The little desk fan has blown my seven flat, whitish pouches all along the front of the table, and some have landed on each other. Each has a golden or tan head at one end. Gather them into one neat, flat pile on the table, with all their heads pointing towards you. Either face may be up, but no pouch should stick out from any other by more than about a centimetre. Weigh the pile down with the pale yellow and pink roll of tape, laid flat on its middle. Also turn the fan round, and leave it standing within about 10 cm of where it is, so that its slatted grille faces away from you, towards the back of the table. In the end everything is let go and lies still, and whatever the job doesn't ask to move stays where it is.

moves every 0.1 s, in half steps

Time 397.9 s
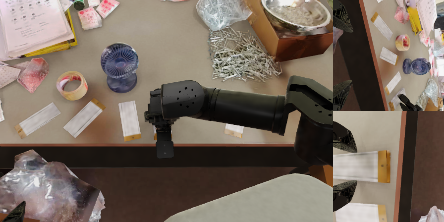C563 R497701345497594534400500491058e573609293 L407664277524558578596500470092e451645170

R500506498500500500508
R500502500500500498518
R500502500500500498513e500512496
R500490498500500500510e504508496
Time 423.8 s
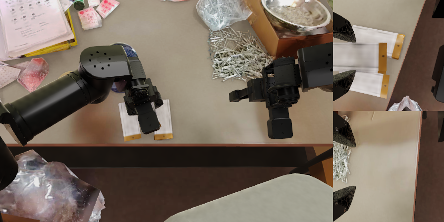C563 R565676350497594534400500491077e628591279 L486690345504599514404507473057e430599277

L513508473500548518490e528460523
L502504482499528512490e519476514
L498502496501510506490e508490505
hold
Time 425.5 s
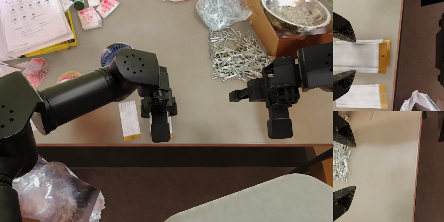C563 R565676350497594534400500491077e628591279 L497693343499599514400500491057e440597282

L516514500
L514518499
L508522499
L502522498
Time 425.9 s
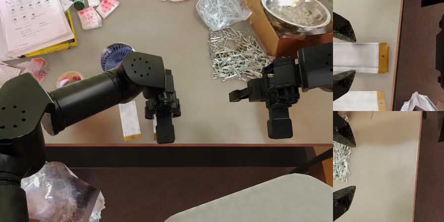C563 R565676350497594534400500491077e628591279 L499697343499599514400500491057e443598283

L498520498
L498518500
L500516500498500500504
L500512498
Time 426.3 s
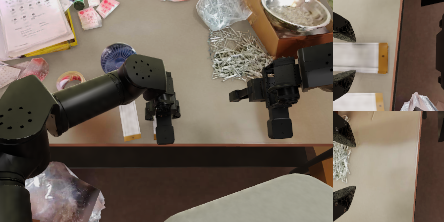C563 R565676350497594534400500491077e628591279 L499699343499599514400500491057e444600283

L500508498500500500514
L500506498500500500508
L500502496500500500518
L498500498500500500513
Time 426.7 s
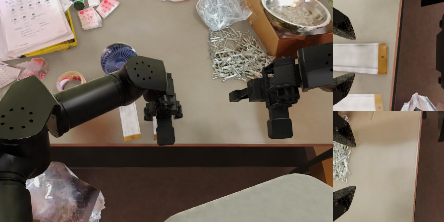C563 R565676350497594534400500491077e628591279 L499700343499599514400501491070e444600283

L496490498500500502510
L496482500
L502474502
L502472502
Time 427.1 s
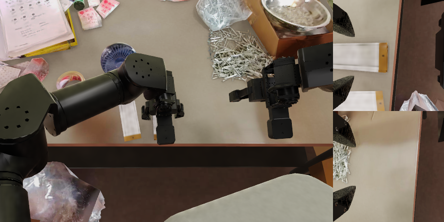C563 R565676350497594534400500491077e628591279 L499697342498599514400499491077e443598283

L500472502
L500474502
L500484502
L502492502
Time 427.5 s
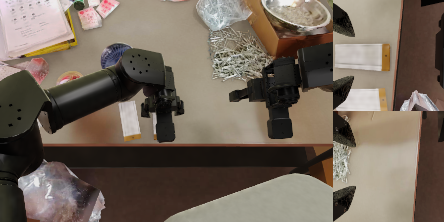C563 R565676350497594534400500491077e628591279 L499693343498599514400500491077e442597283

hold
hold
hold
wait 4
L462500502498496500500e479498492
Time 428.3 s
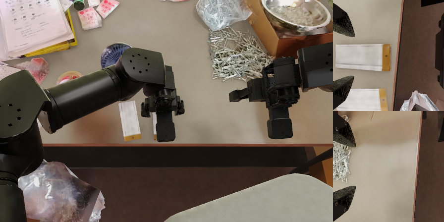C563 R565676350497594534400500491077e628591279 L498693343499599514400500491077e440597282

L381498504494486499500e436496476
L317496502490478499500e404494458
L341496498492480497500e420494460
L428498499498488498500e462496480
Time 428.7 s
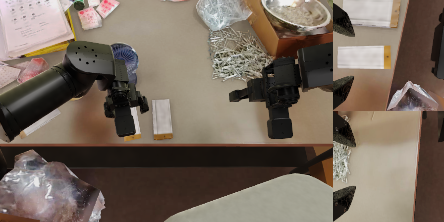C563 R565676350497594534400500491077e628591279 L470692343498600508402500479077e427596277

L488500499
L504500498
hold
hold
L502510500
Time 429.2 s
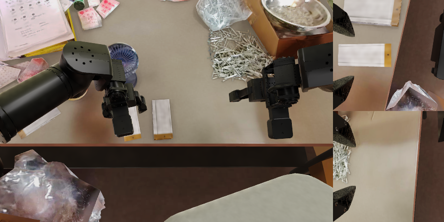C563 R565676350497594534400500491077e628591279 L469692343498600509402500479077e426596276

L504516500
L502522500
L502524500
L502524500
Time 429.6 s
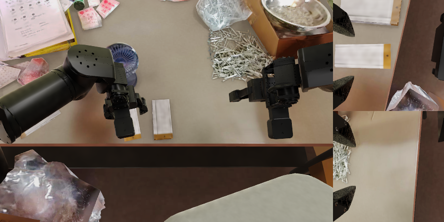C563 R565676350497594534400500491077e628591279 L470696343499600509402500479077e428597277

L502522500
L500522500
L500524500
L500524498
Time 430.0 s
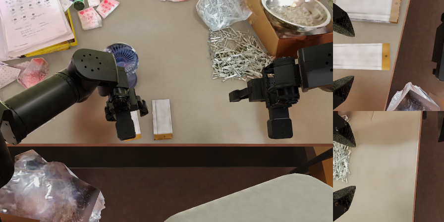C563 R565676350497594534400500491077e628591279 L470700343499600509402500479077e429599277

L500522498
L500520500
L500516500
L500512498
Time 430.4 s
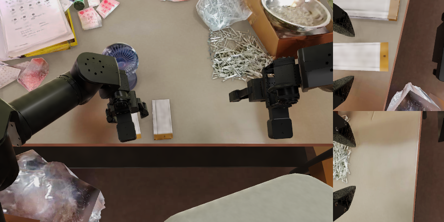C563 R565676350497594534400500491077e628591279 L470703343498600509402500479077e430600277

L500510498
L500506500500498500484
L500502500500498500484
L500502498500500500477
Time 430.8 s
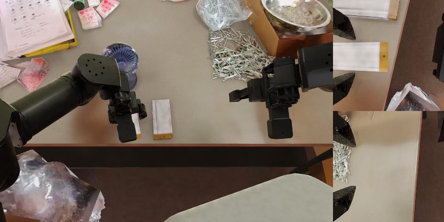C563 R565676350497594534400500491077e628591279 L470704343498600509402500478063e431601277

L500502498500500500484
L500500500500500500481
L500502498500500500484
L500500498500500500485
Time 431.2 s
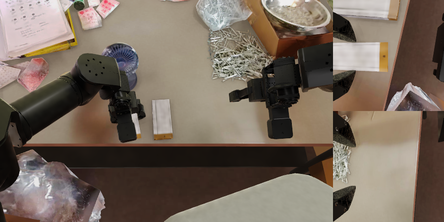C563 R565676350497594534400500491077e628591279 L470704343498600509402500478057e430601277

L500500498500500500485
L500490498
L500480498
L500474502
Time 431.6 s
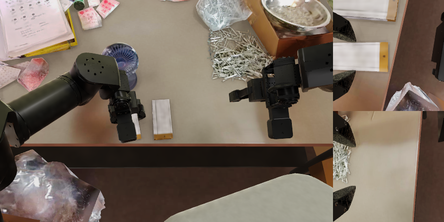C563 R565676350497594534400500491077e628591279 L470702342498600508402500478057e429600277

L500472504
L498472504
L500472504
L500472504
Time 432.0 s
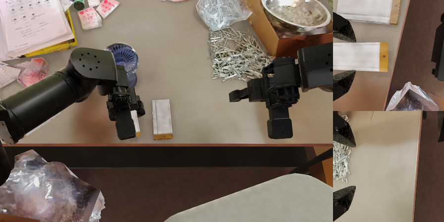C563 R565676350497594534400500491077e628591279 L470697343498600509402500478057e428598277

L500474502
L498482502
L500492502
L500496502
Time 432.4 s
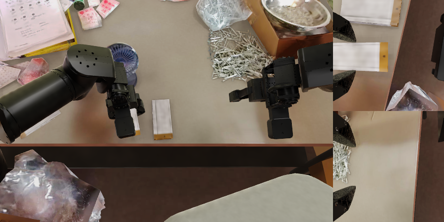C563 R565676350497594534400500491077e628591279 L470695343498600509402500478057e428597277

hold
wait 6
L536498504500506500490e521500512
L614496509504516500490e561498532
L679492504510524501490e592496543
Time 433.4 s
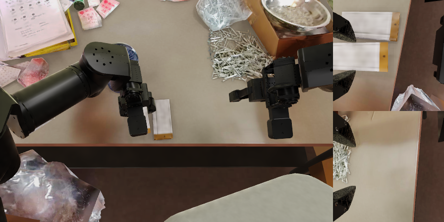C563 R565676350497594534400500491077e628591279 L484693345499599512401501484057e434596280

L655492493508522503490e579496532
L571498491502512502490e541498514
L512502499
L494502501
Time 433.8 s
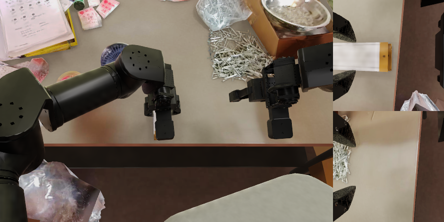C563 R565676350497594534400500491077e628591279 L499692344499599514400500492057e443596283

L498502500
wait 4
L500510500
L500520500
L500526498
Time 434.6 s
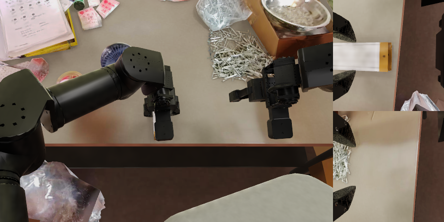C563 R565676350497594534400500491077e628591279 L498695344499599514400500491057e443597283

L502524496
L502514498
L502512498
L504514498
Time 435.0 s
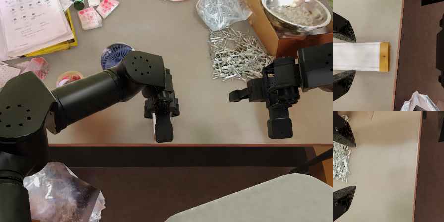C563 R565676350497594534400500491077e628591279 L498698344499599514400500491057e444598283

L502516498500502500504
L502512498
L502506498500500500514
L504504496500500500509
